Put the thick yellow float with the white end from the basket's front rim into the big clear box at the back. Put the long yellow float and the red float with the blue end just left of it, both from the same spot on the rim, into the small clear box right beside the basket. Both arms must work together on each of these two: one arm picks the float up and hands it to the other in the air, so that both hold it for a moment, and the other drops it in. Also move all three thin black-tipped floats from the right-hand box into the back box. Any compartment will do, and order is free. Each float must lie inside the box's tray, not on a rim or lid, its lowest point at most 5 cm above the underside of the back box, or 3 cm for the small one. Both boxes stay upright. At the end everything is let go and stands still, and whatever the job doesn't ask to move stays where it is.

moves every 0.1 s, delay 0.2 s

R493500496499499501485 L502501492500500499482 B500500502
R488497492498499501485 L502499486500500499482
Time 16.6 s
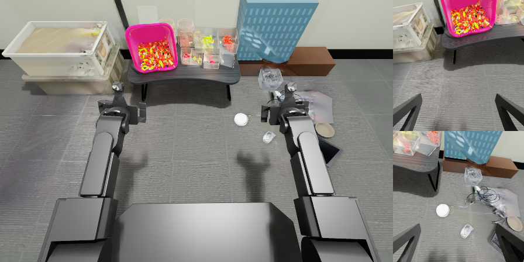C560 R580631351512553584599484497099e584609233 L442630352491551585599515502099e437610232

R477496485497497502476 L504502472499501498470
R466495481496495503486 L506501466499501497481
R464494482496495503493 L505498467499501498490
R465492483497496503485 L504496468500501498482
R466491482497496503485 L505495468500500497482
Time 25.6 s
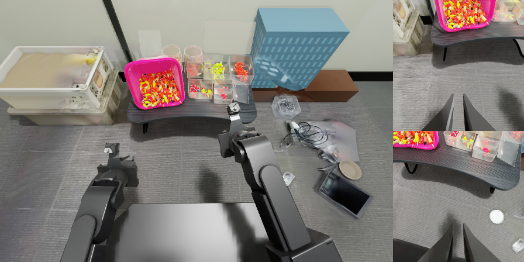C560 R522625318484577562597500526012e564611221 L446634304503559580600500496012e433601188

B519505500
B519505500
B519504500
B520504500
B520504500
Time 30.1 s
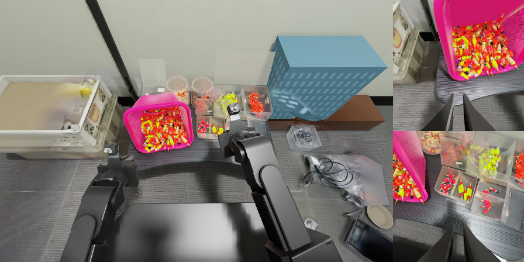C560 R530621319483577562597500526012e572607221 L454630304503559580600500496012e441597188

hold
hold
R494504499501500501500
R487508498502499501500
R475516495502498501500
R467524493501498501500
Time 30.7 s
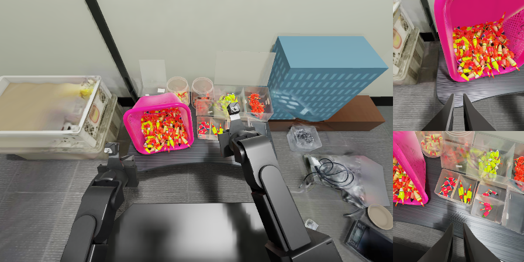C560 R529621319483575564596500526012e572607221 L454630304503559580600500496012e441597188

R465525490499498502500e488501497
R465524491500497502500e491501500
R465523493502496501500
R468526492501498500500
R463525490500498501500
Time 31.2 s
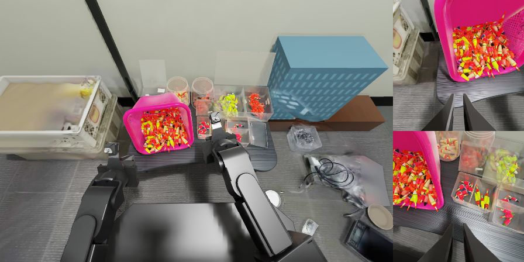C560 R517628318479570568596500530012e568607221 L454630304503559580600500496012e441597188

R459526489500497502500e486501504
R463524491501497502500e490501508
R463527493501496501500
R467526499501498501500
R465523498500498501500
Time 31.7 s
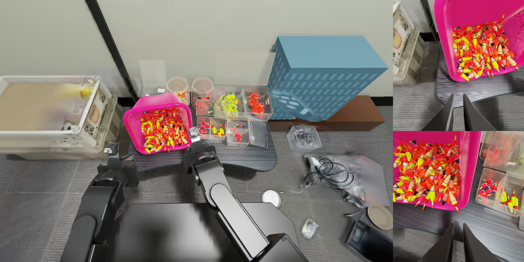C560 R502638315475566571594500533012e563608222 L454630304503559580600500496012e441597188

R470520500500498501500e488500518
R478518502e495500521
R482516504501497500500
R488515502
R489515498
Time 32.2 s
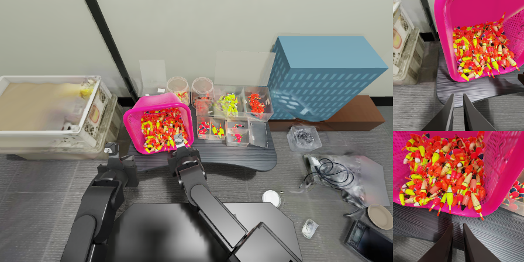C560 R491646316473563573594501535012e558608228 L454630304503559580600500496012e441597188

R487508500e497499513
R485504501e497499515
R487503503501497500500
R492508501
R492510499
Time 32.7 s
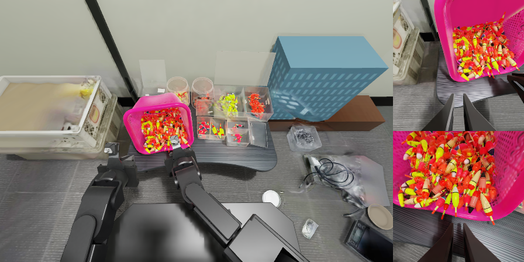C560 R487650318472562573594501535012e557607233 L454630304503559580600500496012e441597188

R492507500
R491502500e499499509
R491499500e499499508
R492498500
R497501499
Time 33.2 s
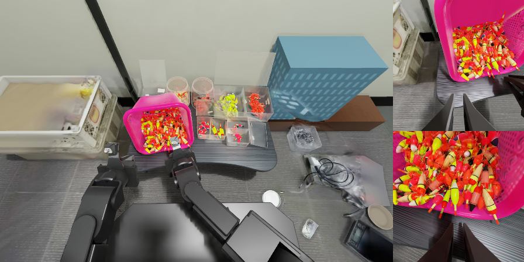C560 R487654318473563572594501535012e557607235 L454630304503559580600500496012e441597188

R498502498
R499502498
R499501499
hold
hold
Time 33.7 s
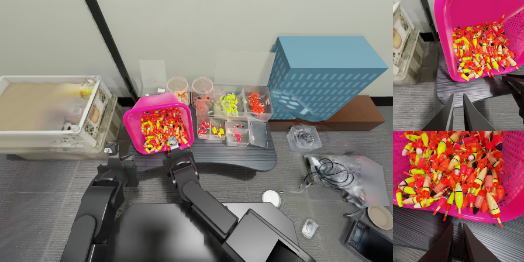C560 R485653318471563572593501536012e557607237 L454630304503559580600500496012e441597188

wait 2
R498501502
R498502503
R497503507
R495501510
R495500509e500497517
R496501507e502497517
R496502508503498499500
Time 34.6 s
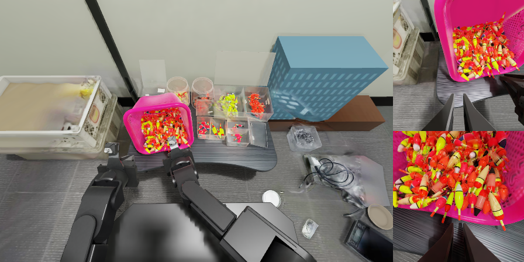C560 R485655319472563573593500536012e556607238 L454630304503559580600500496012e441597188

R501507507
R502507503
R502503504
R500501506e503497513
R500501505e503498512
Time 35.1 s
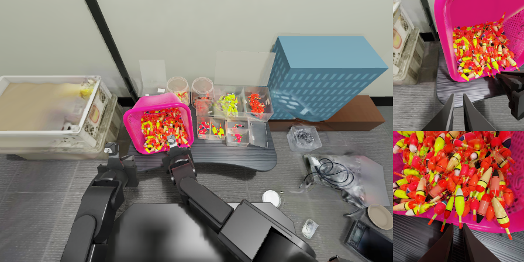C560 R484657322472562573593500536012e555606243 L454630304503559580600500496012e441597188

R499498504
R504501501
R504502501
R504502501
R504502501
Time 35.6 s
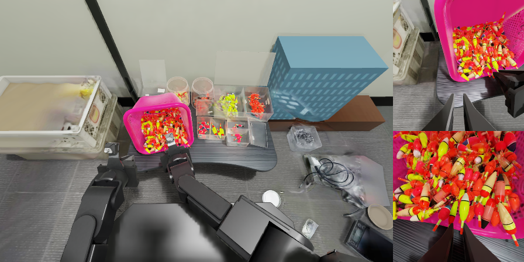C560 R482656323471562573593502536012e555605246 L454630304503559580600500496012e441597188

R504501501
R504502501
R503501501
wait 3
R500500500500500500488
R500500500500500500488
hold
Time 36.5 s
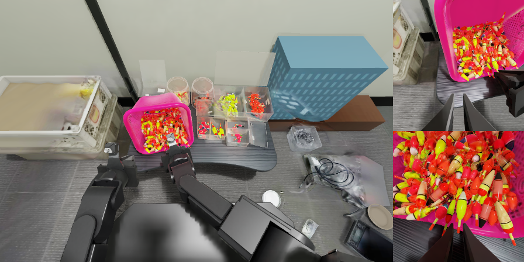C560 R483657323471562573593501536007e556605246 L454630304503559580600500496012e441597188

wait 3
R501498498
R502496496
R508489491499499500500
R513482486498499499500
R521478484498499499500
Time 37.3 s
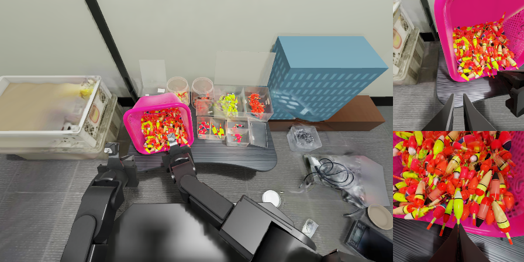C560 R484656323471563573593501536000e558605246 L454630304503559580600500496012e441597188

R524477484496498500500e535500493
R525476488497498500500e535498497
R526476491497497500500
R526476493496497500500
R528475495496497500500
